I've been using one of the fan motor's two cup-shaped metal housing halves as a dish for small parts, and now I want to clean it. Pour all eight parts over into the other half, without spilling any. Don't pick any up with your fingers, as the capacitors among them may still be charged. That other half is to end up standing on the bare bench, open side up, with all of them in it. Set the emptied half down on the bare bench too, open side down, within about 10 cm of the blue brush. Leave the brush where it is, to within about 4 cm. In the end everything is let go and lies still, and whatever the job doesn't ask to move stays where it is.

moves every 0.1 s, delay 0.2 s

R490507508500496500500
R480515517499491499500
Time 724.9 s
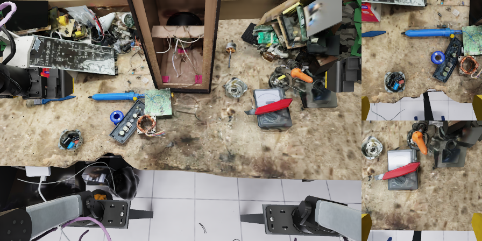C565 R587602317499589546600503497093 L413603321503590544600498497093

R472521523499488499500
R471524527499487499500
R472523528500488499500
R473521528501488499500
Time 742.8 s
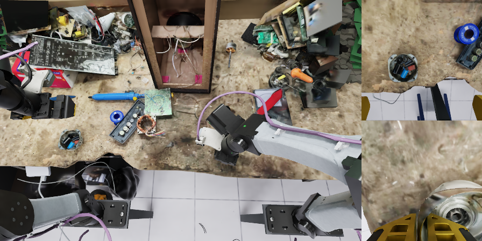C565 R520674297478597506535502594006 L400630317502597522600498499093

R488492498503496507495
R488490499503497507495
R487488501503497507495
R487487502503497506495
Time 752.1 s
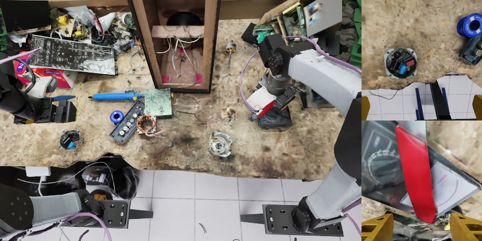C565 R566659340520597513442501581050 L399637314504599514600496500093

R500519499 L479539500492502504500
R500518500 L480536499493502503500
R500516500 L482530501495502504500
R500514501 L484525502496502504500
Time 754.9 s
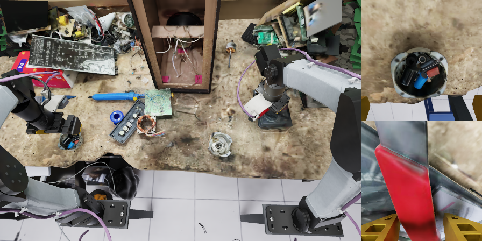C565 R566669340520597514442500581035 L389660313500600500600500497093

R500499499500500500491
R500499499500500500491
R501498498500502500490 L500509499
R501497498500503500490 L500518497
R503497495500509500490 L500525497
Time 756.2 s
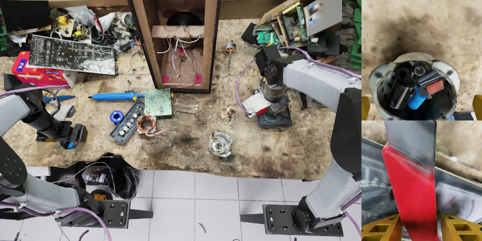C565 R567668339522597513460497592033 L390672311501600498600499497093

R505499490496513500490 L498506503
R505499490496510500490 L498505502
R504500492496508500490 L498504502
R503500492495506499490 L498503502
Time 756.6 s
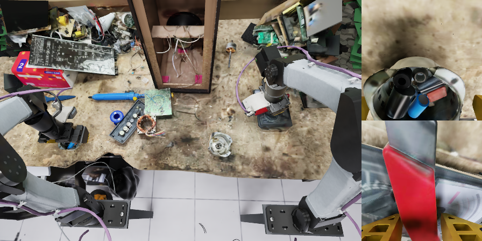C565 R567668338523597511469496595033 L390674311501600498600499497093

R503500492495505499490 L499501502
R503500492495504499490 L499500502
R503500492495503499490 L499500502
R502500493495502499490
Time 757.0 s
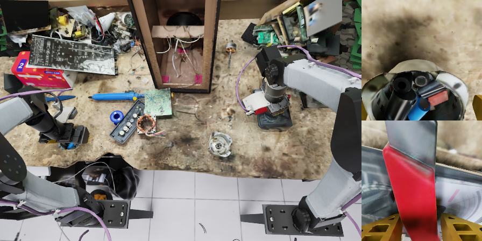C565 R568668338523597511472496596033 L390675311500600499600500497093

R501500496497501500490
R501500497
R501500498
R500499499
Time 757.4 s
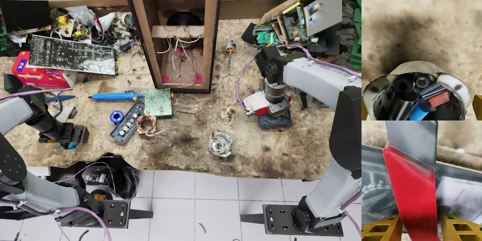C565 R568668336524597507474500597033 L389675311500600499600500497093

hold
R498499502
R498499502
R498499502
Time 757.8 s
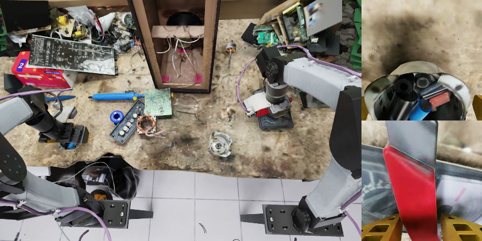C565 R569669335524597505475501597033 L389675311500600499600500497093

R498499502
R498499502
R498499502501500501514 L500500500500500500460
R498499502501500501512 L500500500500500500460
R499499502501500501508 L500500500500500500460
R499499503 L500500500500500500460
R499499503 L500500500500500500460
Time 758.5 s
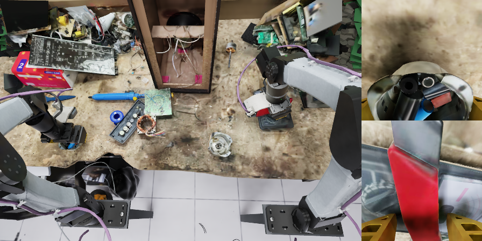C565 R569668335524597505475502597044 L389675311500600499600500497076

R499499503
R499491503
R499483503
R497472499
R496467493
R495465489
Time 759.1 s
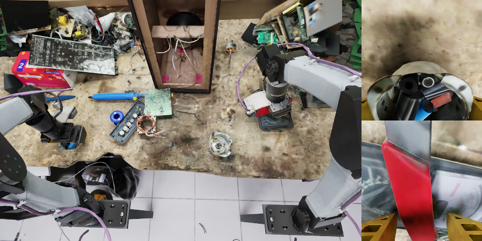C565 R568666337524597506475501597044 L389675311500600499600500497076

R496471490
R493476488
R490481486
R488482486
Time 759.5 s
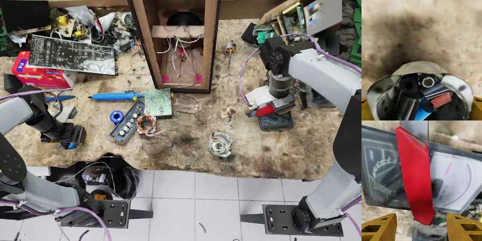C565 R569659336524597505475501597044 L389675311500600499600500497076

R488482488
R490483489
R491483491
R491483491
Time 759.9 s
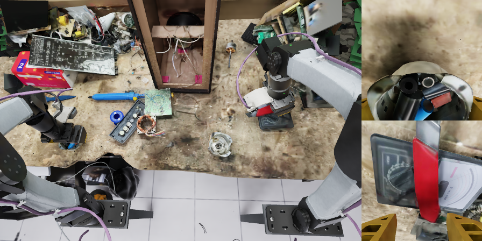C565 R566657333525597504475503597044 L389675311500600499600500497076

R490483491
R491484492
R493486494
R495488496
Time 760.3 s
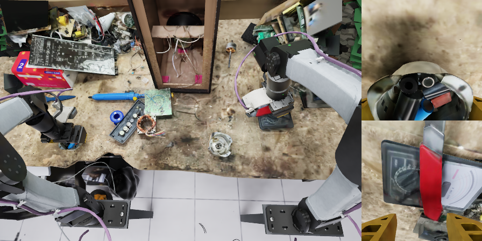C565 R565655331525597504475503597044 L389675311500600499600500497076

R496489497
R496489497
R496491498
R497494499
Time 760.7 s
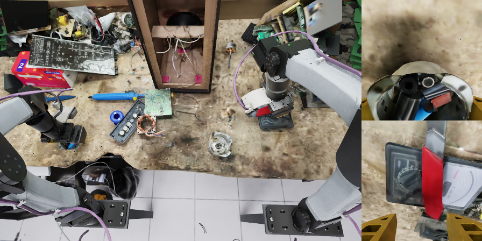C565 R564654330525597504475502597044 L389675311500600499600500497076

hold
hold
hold
hold
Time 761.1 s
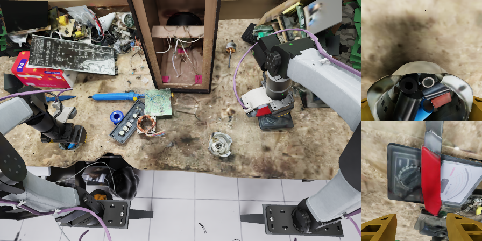C565 R563652330524597506475500597044 L389675311500600499600500497076

R498500500501501506540 L502490501500501500490
R496498500502503513540 L504480502500503500490
R494495500503505518531 L509467503500509500490
R494496500504506520511 L513454505501516501490
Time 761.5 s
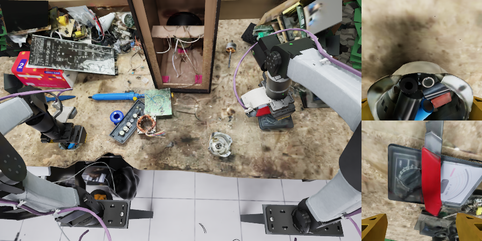C565 R562651330522597506476500597073 L389675311500600499600500497076

R495501501503505516506 L512454506502516502490
R492503500503505517500 L513455503502520502490
R489502501505506519500 L514459499501522502490
R488499501506508522500 L518460498501526503490
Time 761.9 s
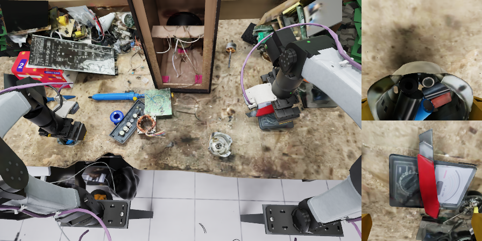C565 R561648329507599509481493598093 L392667313499600500599501484076

R486496502507509523500 L520458499502528504490
R482495504507509524500 L521457499503528504490
R480496503507508525500 L521457499504528504490
R478495503507508526500 L523458498504528504490
